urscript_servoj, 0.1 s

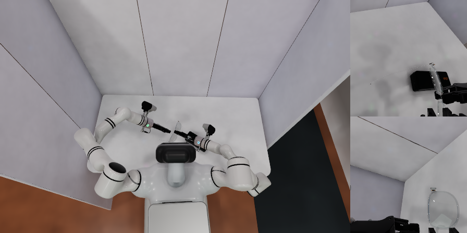R joints -4 105 -120 -93 -85 -29 -190, 341 -22 157, 53 76 -37, 6 -48 -88, 26. L joints -46 -83 126 76 74 58 -166, 347 34 179, 1 -66 -75, -64 -58 51, 19. Camera -183 6 1336, 48 -2 -88, -5 -100 -1
servoj([-0.0611, 1.8350, -2.0929, -1.6304, -1.4780, -0.4981, -3.3228]) # right
rq_move(152) # right
servoj([-0.8067, -1.4448, 2.1958, 1.3197, 1.2927, 1.0116, -2.8936]) # left
rq_move(182) # left

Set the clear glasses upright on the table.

rq_move(255) # right
servoj([-0.7458, -1.4231, 2.1937, 1.3960, 1.2998, 0.9861, -2.8824]) # left
rq_move(158) # left
